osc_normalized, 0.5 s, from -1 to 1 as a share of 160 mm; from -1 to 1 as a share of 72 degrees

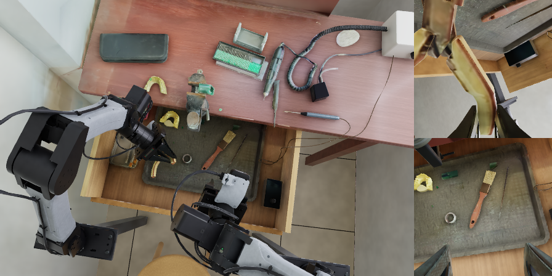R 188 -53 87, 64 3 -77, -15 -98 -15, 56. L 256 104 -21, -34 -72 -61, 73 -61 31, 16. Camera 146 -20 871, 20 3 -98, 15 -99 0

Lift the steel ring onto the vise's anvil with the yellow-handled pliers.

[-0.074, 0.337, -0.241, 0.024, -0.029, -0.027, -0.14, 0.094, -0.154, -0.032, -0.075, 0.197, 0.175, 1.00]
